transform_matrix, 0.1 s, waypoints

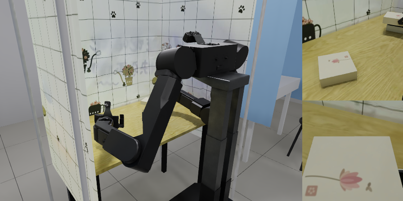R 527 -118 71, 79 37 -48, 42 -91 -1, 88. L 360 298 126, 74 -65 -17, -66 -75 0, 99. Camera -562 792 598, 72 -60 -34, -64 -77 0
right matrix: 0.444 0.421 0.791 0.527 0.193 -0.907 0.374 -0.118 0.875 -0.013 -0.484 0.071; gripper: 0.088
left matrix: 0.128 -0.665 0.736 0.360 -0.119 -0.747 -0.654 0.298 0.985 -0.004 -0.175 0.126; gripper: 0.099

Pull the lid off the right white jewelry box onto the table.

right matrix: 0.426 0.529 0.734 0.500 0.262 -0.849 0.459 -0.057 0.866 -0.004 -0.500 0.061; gripper: 0.085
left matrix: 0.132 -0.663 0.737 0.360 -0.123 -0.749 -0.651 0.297 0.984 -0.005 -0.180 0.127
